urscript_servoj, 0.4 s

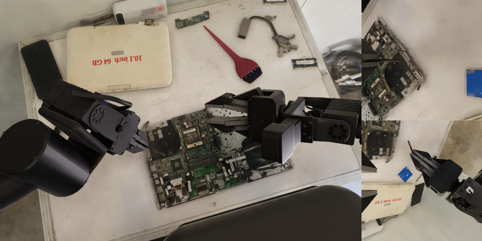R joints 104 -98 -85 -156 -35 27 4, 311 -59 215, 43 75 -50, 83 -10 55, 25. L joints -59 55 -72 -135 179 -34 81, 309 102 129, -16 -28 -95, 76 -65 7, 5. Camera 167 47 755, 26 -7 -96, -25 -97 0
servoj([1.8180, -1.7163, -1.4907, -2.7150, -0.6053, 0.4790, 0.0650]) # right
rq_move(196) # right
servoj([-1.0361, 0.9682, -1.2572, -2.3643, 3.1281, -0.5960, 1.4198]) # left
rq_move(244) # left

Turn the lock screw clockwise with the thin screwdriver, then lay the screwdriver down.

servoj([1.8180, -1.7164, -1.4907, -2.7155, -0.6053, 0.4791, 0.0638]) # right
rq_move(197) # right
servoj([-0.9782, 0.7473, -1.1009, -2.2555, 3.1300, -0.7679, 1.5210]) # left
rq_move(255) # left
